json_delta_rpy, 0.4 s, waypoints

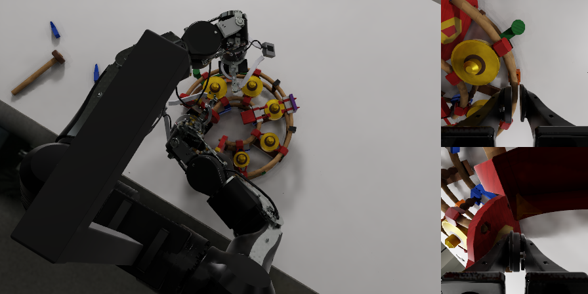R 279 113 42, 50 29 -81, -87 17 -47, 0. L 414 97 69, 3 0 -100, 81 59 2, 10. Camera 38 -107 1193, 18 11 -98, 53 -85 0

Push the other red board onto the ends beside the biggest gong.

{"right": {"position": {"x": -1.2, "y": 0.5, "z": -0.5}, "rotation": {"roll": -0.1, "pitch": -0.2, "yaw": 0.9}}, "left": {"position": {"x": -12.2, "y": 10.4, "z": -2.2}, "rotation": {"roll": 0.3, "pitch": 1.0, "yaw": 1.8}, "grip": 0.00}}
